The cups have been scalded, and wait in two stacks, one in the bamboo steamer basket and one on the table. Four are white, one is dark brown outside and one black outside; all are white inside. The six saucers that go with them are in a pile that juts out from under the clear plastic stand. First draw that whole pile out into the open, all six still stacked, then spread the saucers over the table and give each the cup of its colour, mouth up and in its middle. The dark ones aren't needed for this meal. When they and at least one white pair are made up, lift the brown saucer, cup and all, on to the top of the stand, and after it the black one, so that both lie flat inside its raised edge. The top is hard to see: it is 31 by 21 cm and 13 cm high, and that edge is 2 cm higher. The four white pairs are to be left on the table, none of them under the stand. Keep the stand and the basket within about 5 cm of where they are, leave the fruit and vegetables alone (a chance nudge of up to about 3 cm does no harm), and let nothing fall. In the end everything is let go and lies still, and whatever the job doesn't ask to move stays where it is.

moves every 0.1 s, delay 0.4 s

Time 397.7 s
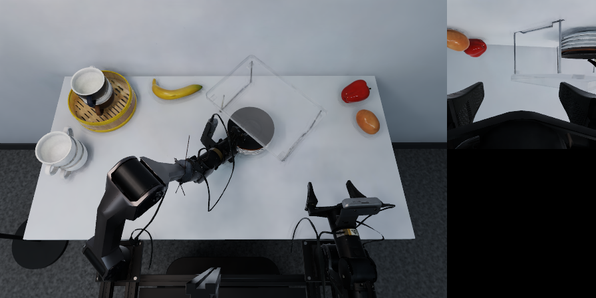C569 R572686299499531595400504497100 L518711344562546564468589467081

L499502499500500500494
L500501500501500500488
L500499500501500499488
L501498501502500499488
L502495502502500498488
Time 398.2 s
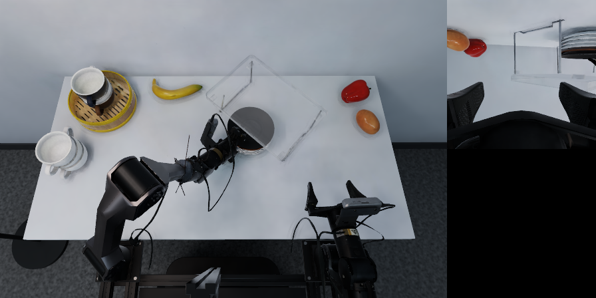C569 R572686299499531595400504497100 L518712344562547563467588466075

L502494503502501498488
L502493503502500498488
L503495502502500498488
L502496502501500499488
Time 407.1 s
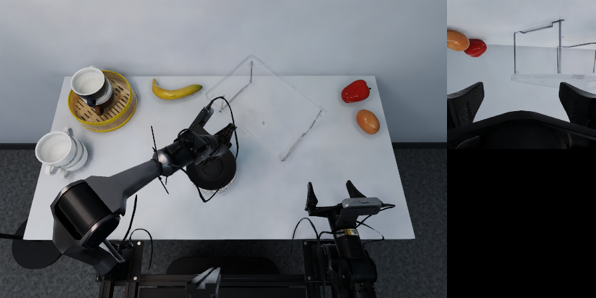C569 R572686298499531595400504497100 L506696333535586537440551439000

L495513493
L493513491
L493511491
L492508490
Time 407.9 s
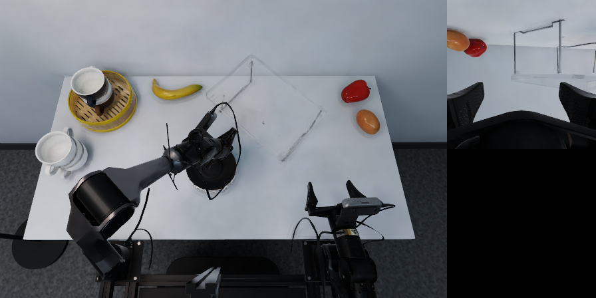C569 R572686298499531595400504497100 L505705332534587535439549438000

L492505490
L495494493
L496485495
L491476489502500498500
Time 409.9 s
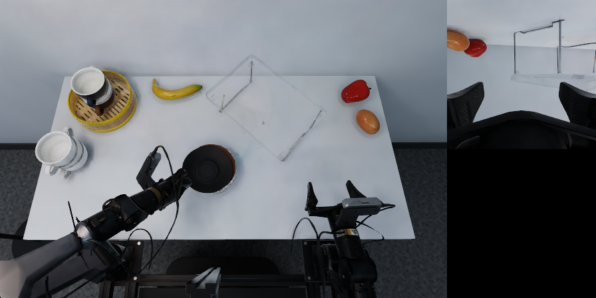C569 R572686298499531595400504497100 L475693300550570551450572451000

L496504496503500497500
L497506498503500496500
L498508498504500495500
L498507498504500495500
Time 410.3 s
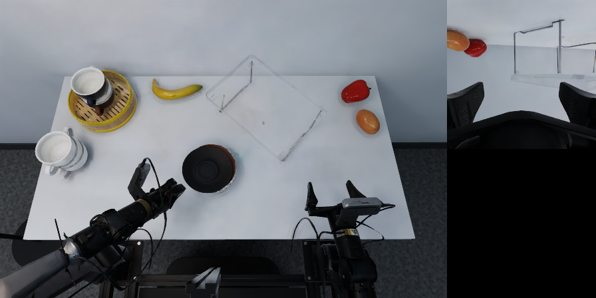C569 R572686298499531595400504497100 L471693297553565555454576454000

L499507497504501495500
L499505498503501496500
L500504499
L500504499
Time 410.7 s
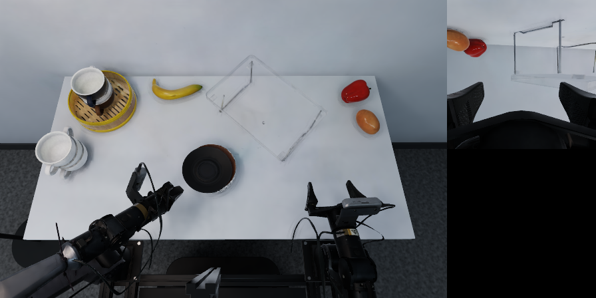C569 R572686298499531595400504497100 L470695296555560558458580457000

L499505499
L499505499
L499505499
L499504499
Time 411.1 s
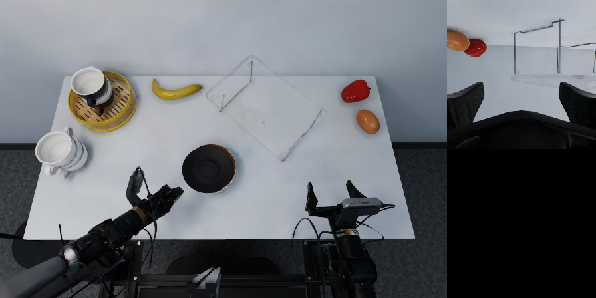C569 R572686298499531595400504497100 L470695296559555559461583461000

L499503500
hold
hold
hold
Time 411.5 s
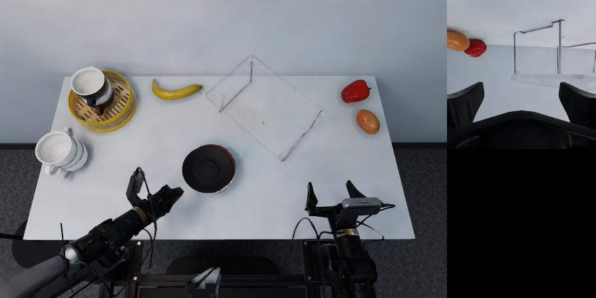C569 R572686298499531595400504497100 L470696295558556559461583460000

hold
L506504506502500499524
L511508511503500498524
L511506512504499498516
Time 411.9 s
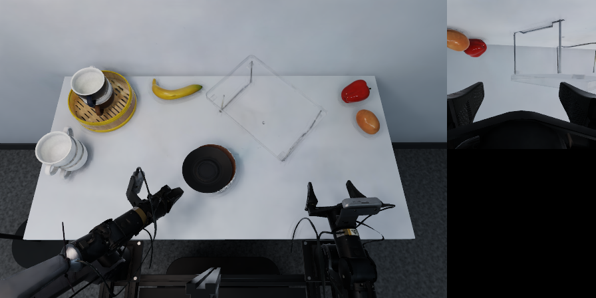C569 R572686298499531595400504497100 L470696296558556559461583460000

L511503511504499496500
L510503510504500497500
L509504509503500497500
L507502507503500497500
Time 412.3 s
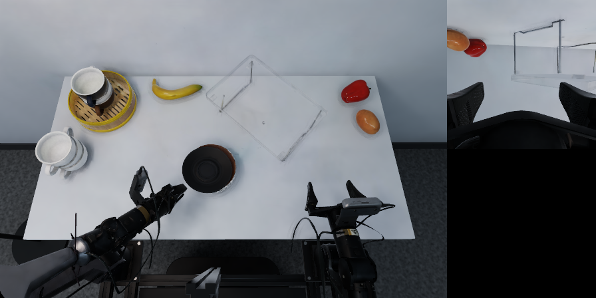C569 R572686298499531595400504497100 L472699298559555559461583461024

L506502506503500498500
L506501505503500498500
L506502505503500498500
L506502506503500498500
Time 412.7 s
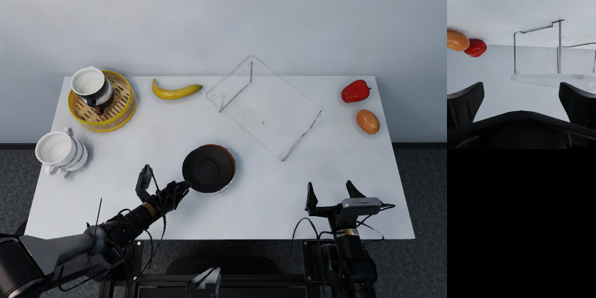C569 R572686298499531595400504497100 L475701301559553561463585462024

L506502506503500498500
L504500504
L503499503
L502498502
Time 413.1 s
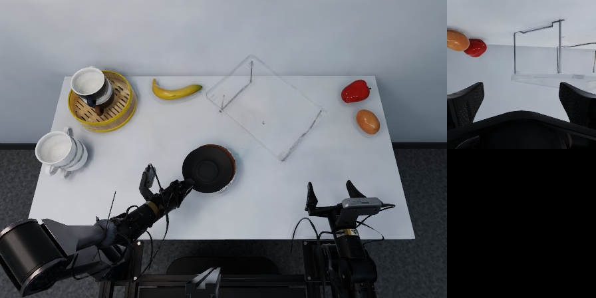C569 R572686298499531595400504497100 L477702302561550562465587464024

L501498501
L501498501
L501498501
L501498501
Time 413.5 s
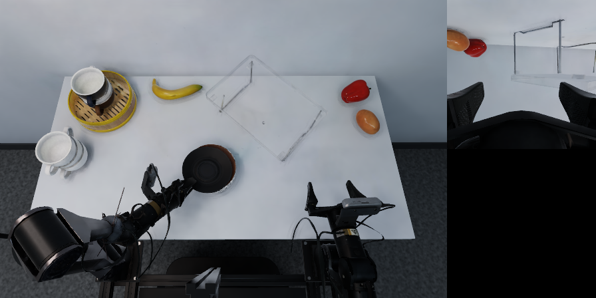C569 R572686298499531595400504497100 L477703303561549563466587465024

L501498501
L501498501
L501498501
hold
hold
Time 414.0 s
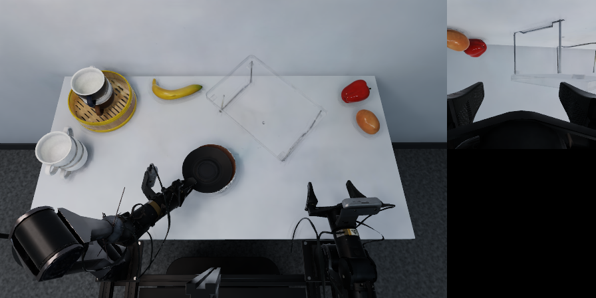C569 R572686298499531595400504497100 L477703303561549563466587466024

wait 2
L500500500500500499476
L500500500500500499476
L500500500500500499490
L499502499
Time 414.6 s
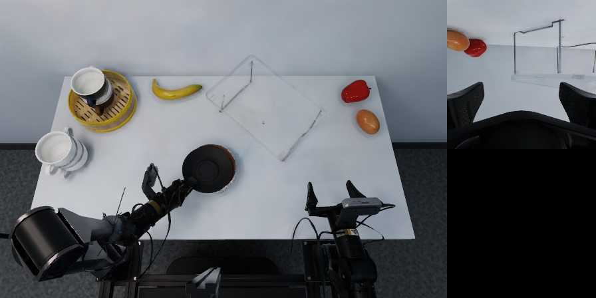C569 R572686298499531595400504497100 L478703303561548563466588466024

L499502499
L499502499
L500498500
L500494500501500499498
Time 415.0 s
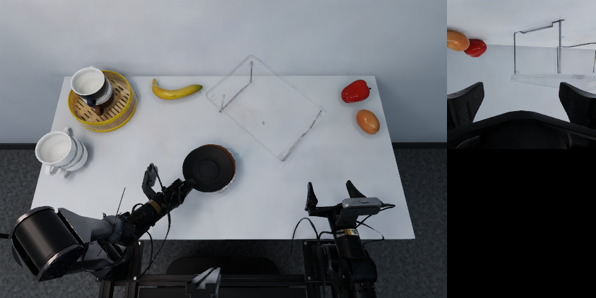C569 R572686298499531595400504497100 L478702304561547563467588467003

L501489500503500498498
L502484502504500496498
L503476504507500493498
L505469506510500491498
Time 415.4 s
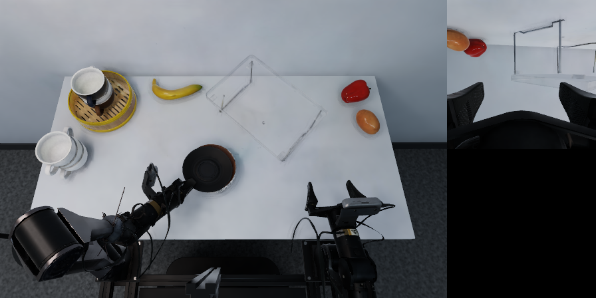C569 R572686298499531595400504497100 L478702304562547563467588466003

L507462508511500490498
L509457509512500489498
L508465508509500492498
L506475507507500494498
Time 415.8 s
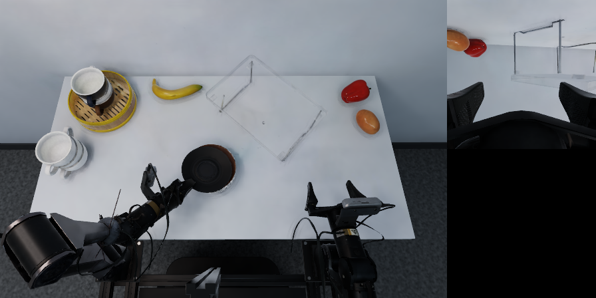C569 R572686298499531595400504497100 L478700303562545564469589468003

L505482506505500496498
L505484505505500496498
L505484505505500496498
L505483505505500495498
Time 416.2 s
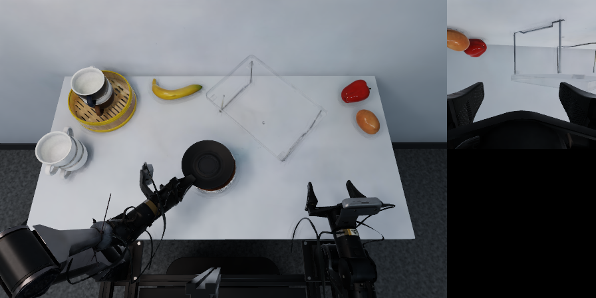C569 R572686298499531595400504497100 L479693304565538566474593473003

L504485505505500496498
L503489503504500497498
L502493502502500498498
L500497501
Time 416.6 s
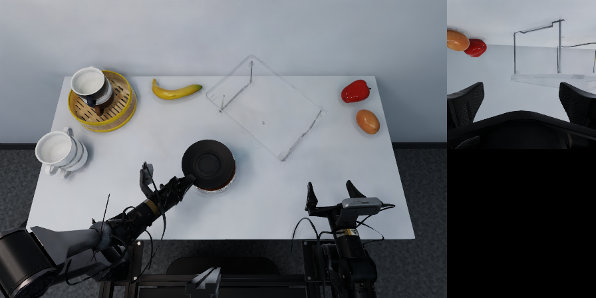C569 R572686298499531595400504497100 L479692305565537567475593474003

hold
hold
hold
L514500494499505501498
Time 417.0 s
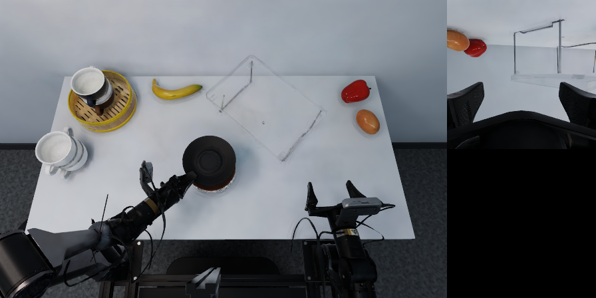C569 R572686298499531595400504497100 L480689306566533568477595477003

L529500489499510501498
L527501489499510502498
L529504486498511503498
L532508482497512504498
L537509478497514505498
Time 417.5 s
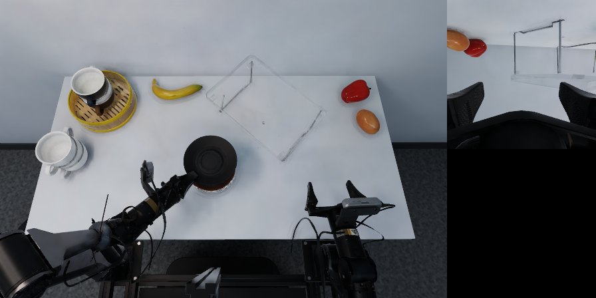C569 R572686298499531595400504497100 L484688304569532565477595478003

L537508476497514505498
L536508474498514505498
L535508472498514505498
L534509470498514505498
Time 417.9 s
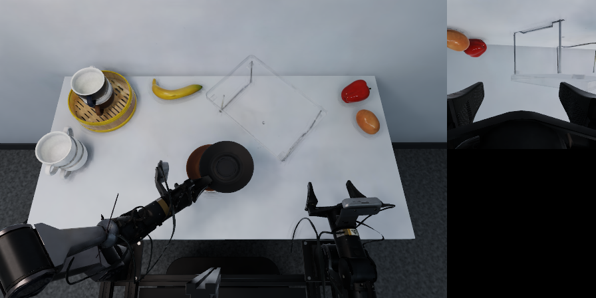C569 R572686298499531595400504497100 L494687299577532555474595481003

L533509469498514506498
L531509469498513506498
L526516471498512506498
L522523473498510506498
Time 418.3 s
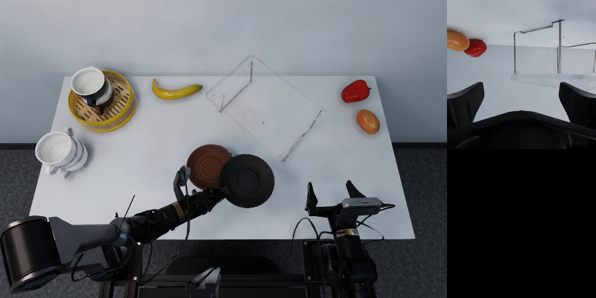C569 R572686298499531595400504497100 L506687291584534542469594484003

L514531481498507506498
L509533488499505505498
L504533495499502504498
L502533496499502504498
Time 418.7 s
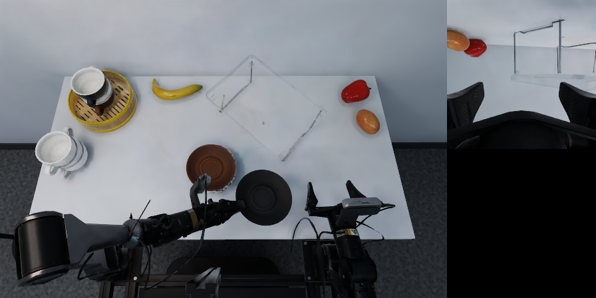C569 R572686298499531595400504497100 L515690282587539530464592487003

L501524496500502503498
L499523496499501503498
L498523496499501504498
L498524496499501504498
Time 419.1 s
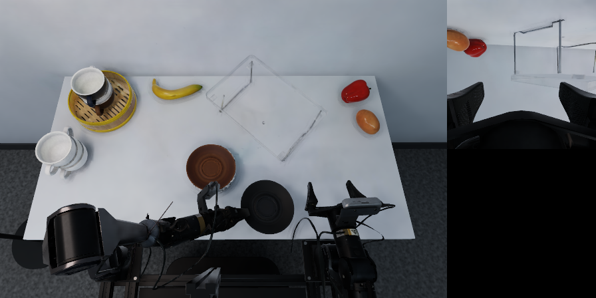C569 R572686298499531595400504497100 L518699280586543527460590486003

L497519496499501504498
L498516496500501503498
L498515496
L498516496500501503498
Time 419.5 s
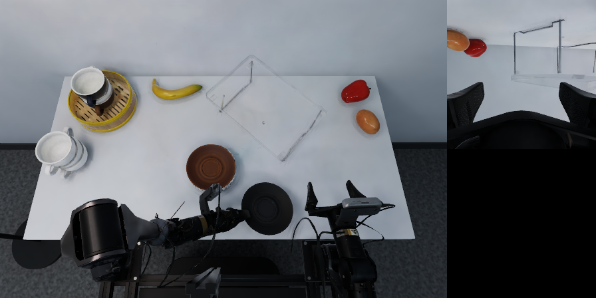C569 R572686298499531595400504497100 L518705280586544527458590486003

L497516497499501503498
L497516498499501503498
L497515498499501503498
L497513498
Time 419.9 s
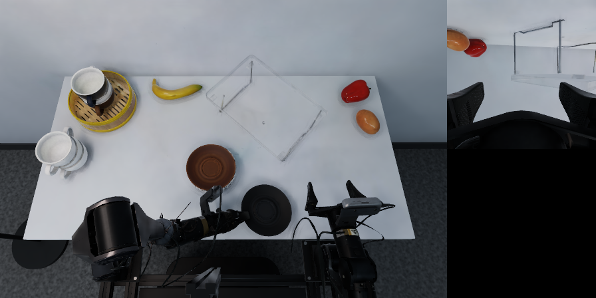C569 R572686298499531595400504497100 L518708279585545526457589486003

L498510498
L498507498
L498506498
L498506498
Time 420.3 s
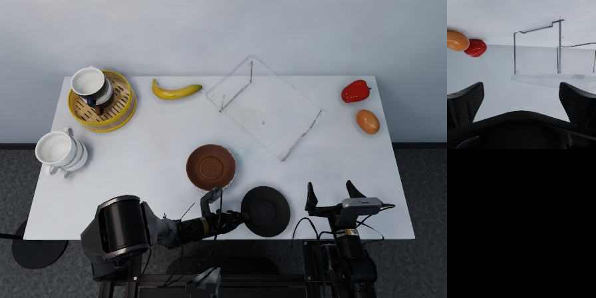C569 R572686298499531595400504497100 L518711279585546526456589486003

L498506498
L498505499
L499503499
L499502499
L499502500
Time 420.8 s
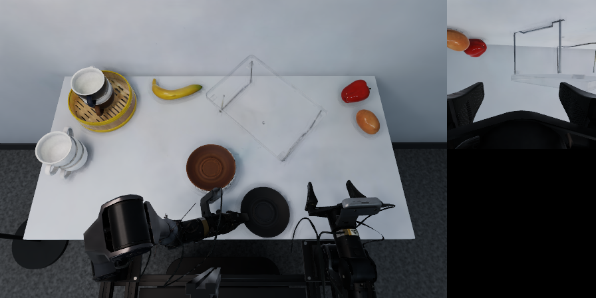C569 R572686298499531595400504497100 L518712279585547525455588486003

hold
hold
hold
hold
L499500500500500500540
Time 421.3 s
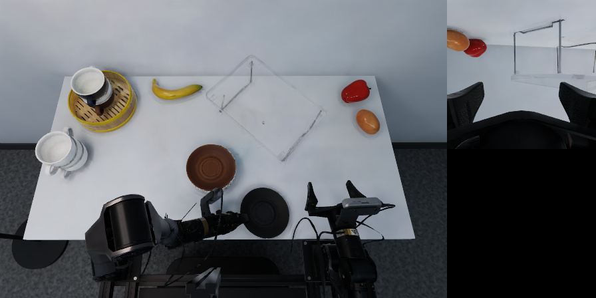C569 R572686298499531595400504497100 L518713278584548525455588486003

L499500500500500500540
L499501500500500501536
L498503499500500502516
L498504499
L498503499
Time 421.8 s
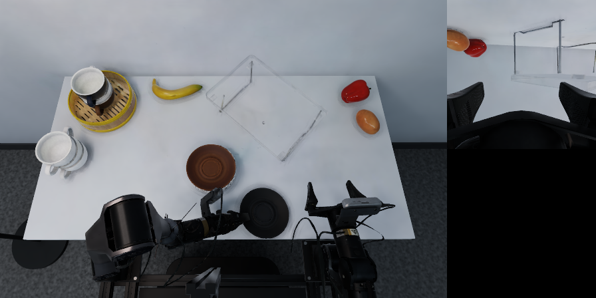C569 R572686298499531595400504497100 L518712279585546525456589486034

L498503500
L498503500
L498502500
hold
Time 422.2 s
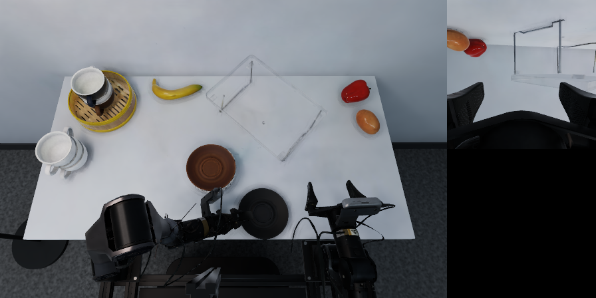C569 R572686298499531595400504497100 L518712279585546525456589486049

L489499497
L479497494499500501500
L479481494498500506500
L485466495496500510500
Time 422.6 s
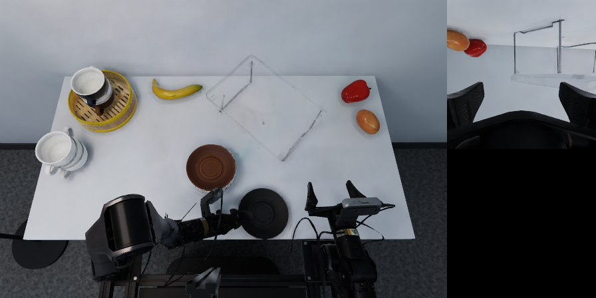C569 R572686298499531595400504497100 L518713279585547525455588486049

L491460497495500514500
L492462497494500517500
L494477497495500512500
L495492497497500507500
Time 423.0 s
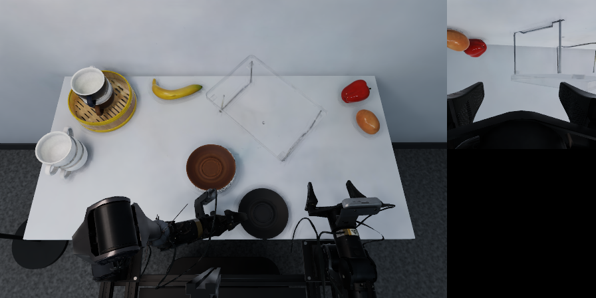C569 R572686298499531595400504497100 L513706277583551524451586486049

L497501497498500503500
L500501498
L501499498
L502498499
